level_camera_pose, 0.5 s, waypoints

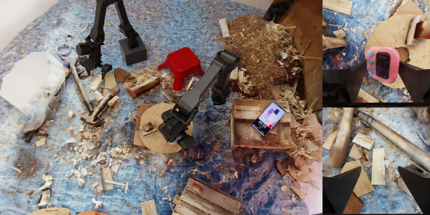R -390 1077 863, -15 90 -42, -94 1 35, 86. L 61 937 410, -15 99 -4, -52 -4 86, 60. Camera 1141, 0 86 51, 100 0 0
R403769466485590458406501535086 L515734353485599496448496586060

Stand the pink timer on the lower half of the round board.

L515742352485599496449495586020
